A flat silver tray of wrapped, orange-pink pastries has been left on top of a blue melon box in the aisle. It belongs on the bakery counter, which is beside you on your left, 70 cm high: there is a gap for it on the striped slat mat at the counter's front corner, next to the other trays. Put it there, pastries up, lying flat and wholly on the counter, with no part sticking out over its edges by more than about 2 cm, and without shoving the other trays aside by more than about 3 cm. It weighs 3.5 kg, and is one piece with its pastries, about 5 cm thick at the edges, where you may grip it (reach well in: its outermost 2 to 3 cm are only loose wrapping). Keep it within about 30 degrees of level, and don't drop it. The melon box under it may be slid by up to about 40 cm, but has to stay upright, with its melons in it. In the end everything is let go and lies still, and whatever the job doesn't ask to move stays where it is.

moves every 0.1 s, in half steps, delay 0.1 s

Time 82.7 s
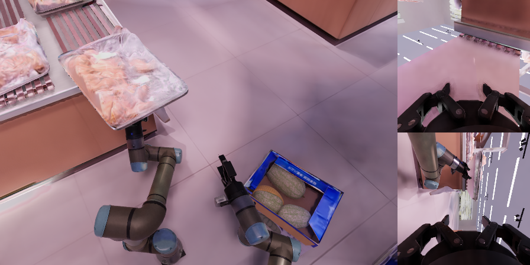C555 R521735383463499593500400499088 L420718454488430570401510493087

L449496552
R500504500 L448496551
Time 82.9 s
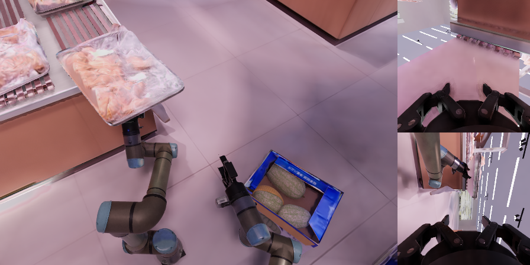C555 R521734382463499593500400499088 L415718459488430570401510493087

R500504500 L448496551
R500504500 L450496550
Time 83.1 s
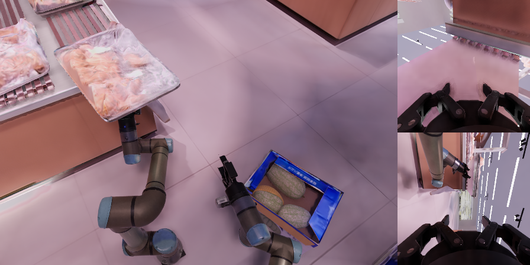C555 R521735382463499593500400499088 L412718462488430571401510493087

L449496552
L450496550
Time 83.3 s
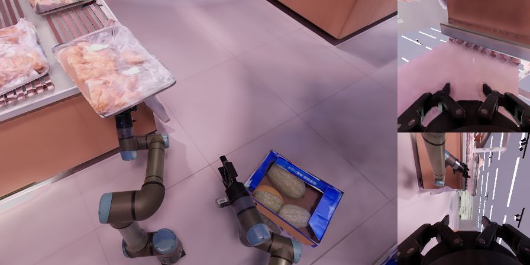C555 R521735383463499593500400499088 L406718469488430571401510493087

L448496551
L450496550
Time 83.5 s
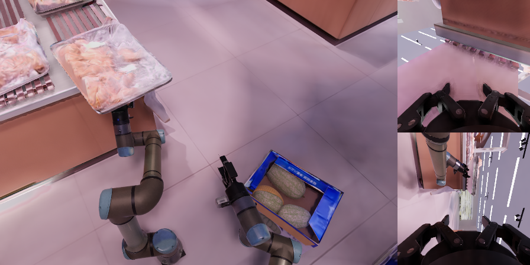C555 R521735383463499593500400499088 L402718473488430571401510493087

L449496552
L450496550
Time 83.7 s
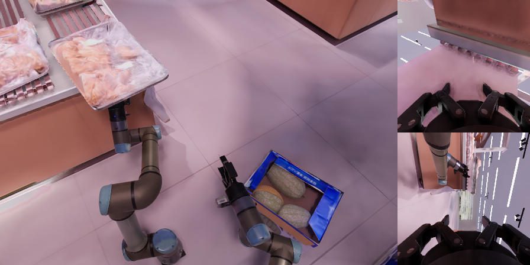C555 R521735382463499593500400499088 L397718478488430570401510493087

L448498551
L449496549
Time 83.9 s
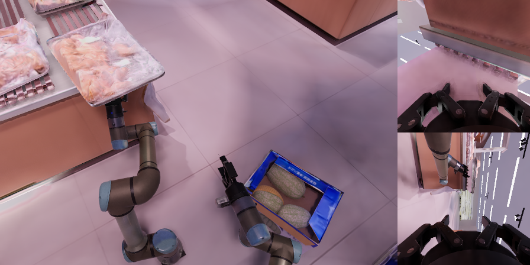C555 R521735382463499593500400499088 L392718483488430571401510493087

L456506542
L464516535
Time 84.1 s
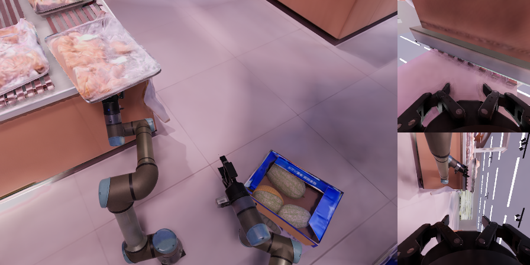C555 R521735382463500593500400499088 L389719487488430571401510493087

L480528520
L490530507
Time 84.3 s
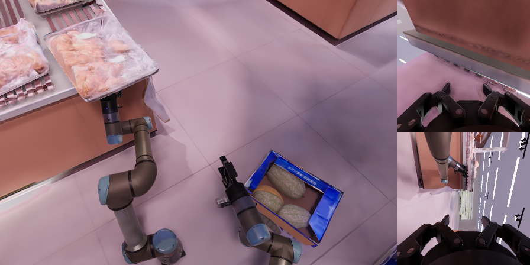C555 R521735382463500593500400499088 L386722491488430570401510493087

L512522487500498500500
L523516479496496499500
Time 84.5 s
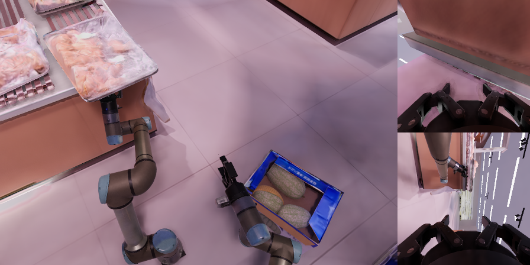C555 R521735382463500593500400499088 L386724490487430570401510492087

L547504457493490500500
L559504444492486501500
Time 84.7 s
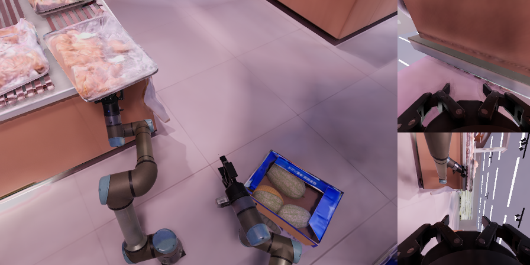C555 R521735382463500593500400499088 L389725487486431571401510490087

L580506425483480503500
L589506414479478502500
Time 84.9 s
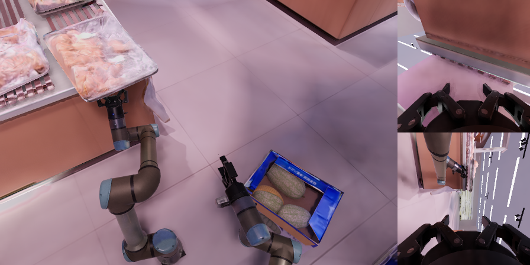C555 R521735382463500593500400499088 L396726481482434573402509484087

L596504407468472499500
L597502410462470497500
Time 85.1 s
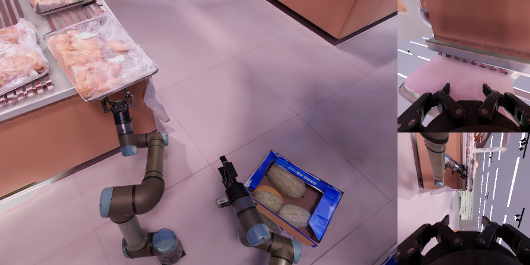C555 R521735382463500593500400499088 L405726472476441577403507475087

L586492417455470494500
L577484425452472492500
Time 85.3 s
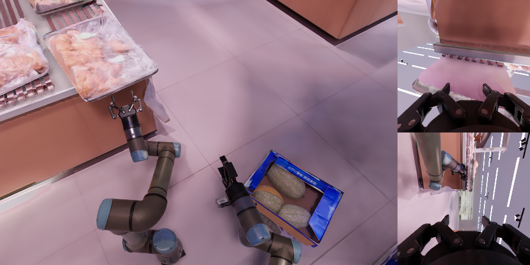C555 R521735382463500593500400499088 L414726464467453582407504464087

L546464454452476487500
L524448478453480483500
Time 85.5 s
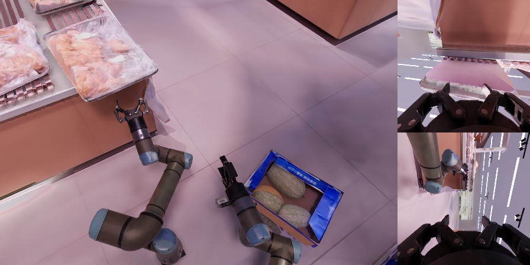C555 R521735382463500593500400499088 L420724459458468585410501456087

L493442510461484481500
L484452525469488482500
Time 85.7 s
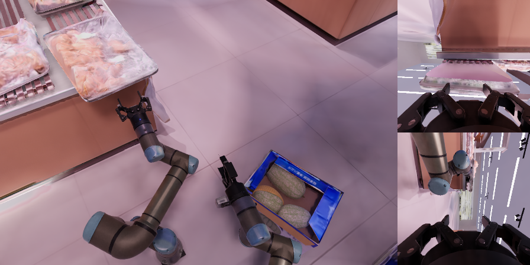C555 R521735382463500593500400499088 L419718459452482586413500451087

L473474540483492490500
L472488541492496494500
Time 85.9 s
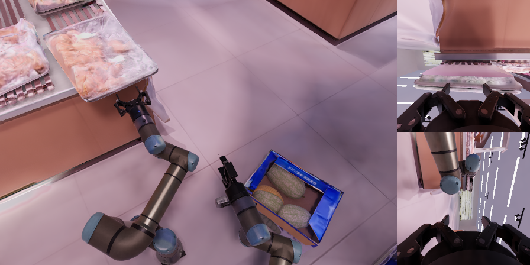C555 R521735382463500593500400499088 L417714462449491585414501448087

L484500528
L493500512
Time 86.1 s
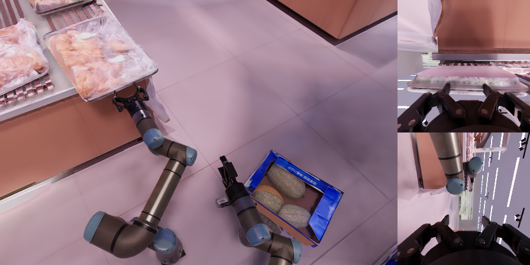C555 R521735382463500593500400499088 L415715466448492585415500448087

hold
hold
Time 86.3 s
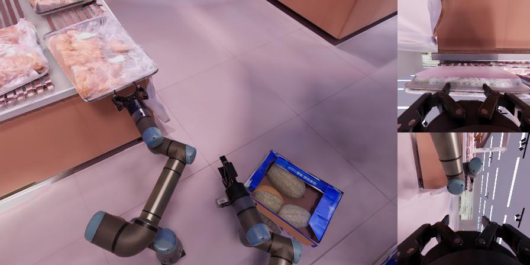C555 R521735382463500593500400499088 L415715466448492585415500448087

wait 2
L497500508
L492500514500498500500
L487500518500496500500
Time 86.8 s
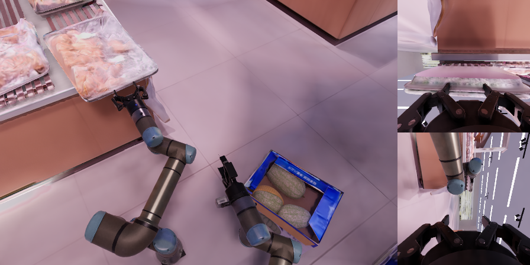C555 R521735382463500593500400499088 L414715467448492585415500448087

L486500519500494500500
L486498519
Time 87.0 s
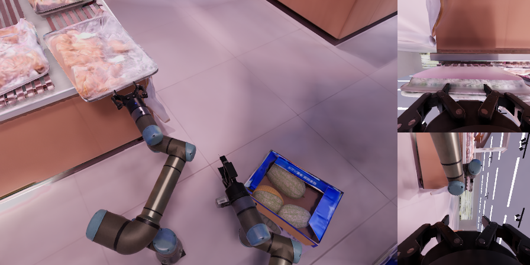C555 R521735382463500593500400499088 L413715469447492584416500446087

L486498519500494500500
L486498519
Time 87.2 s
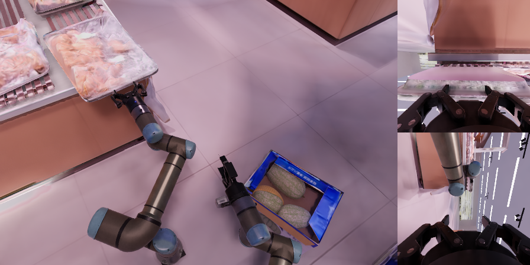C555 R521735382463500593500400499088 L412715470446492584416500445087

L487500520500494500500
L485502521
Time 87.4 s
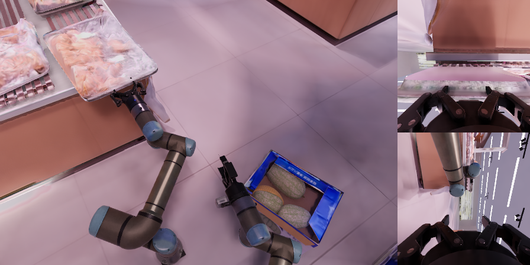C555 R521735382463500593500400499088 L411714472444492583417500444087

L485502521500500500500
L478502526
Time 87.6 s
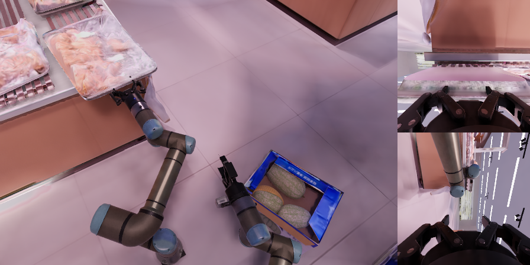C555 R521735382463500593500400499088 L409715474444492582418500443087

L477500531500504500500
L474502535
